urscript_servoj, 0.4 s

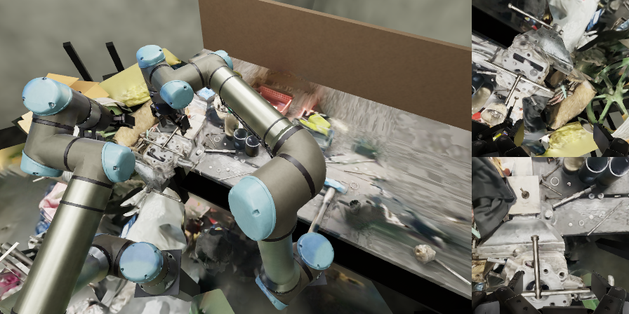R joints 124 -72 70 -88 -90 -113, 440 184 325, -1 -1 -100, -54 -84 1, 87. L joints 73 -127 112 -104 -83 -14, 372 337 439, 50 -1 -87, 1 100 -1, 87. Camera -171 -10 1047, 55 -3 -83, -6 -100 0
servoj([2.1645, -1.2540, 1.2170, -1.5351, -1.5702, -1.9652]) # right
rq_move(2) # right
servoj([1.2768, -2.2193, 1.9488, -1.8177, -1.4450, -0.2397]) # left
rq_move(1) # left

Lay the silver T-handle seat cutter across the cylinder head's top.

servoj([1.9504, -1.4779, 1.3342, -1.4400, -1.5723, -2.0135]) # right
rq_move(0) # right
